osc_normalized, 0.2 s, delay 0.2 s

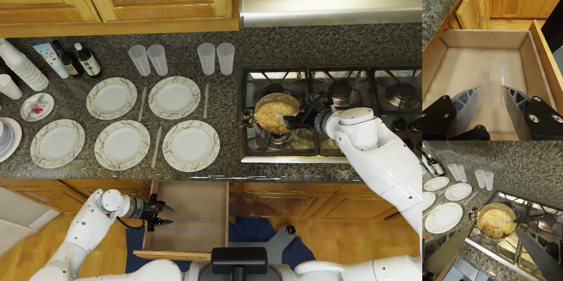R 528 -216 310, 65 28 -70, 39 -92 0, 84. L 276 267 -62, 1 -61 -79, -100 0 -1, 40. Camera 0 6 1144, 46 7 -88, 0 -100 -8

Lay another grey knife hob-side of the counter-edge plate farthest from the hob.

[0.000, 0.000, 0.000, 0.000, 0.000, 0.000, -0.99, -0.096, -0.038, -0.125, 0.005, 0.014, -0.007, 0.05]
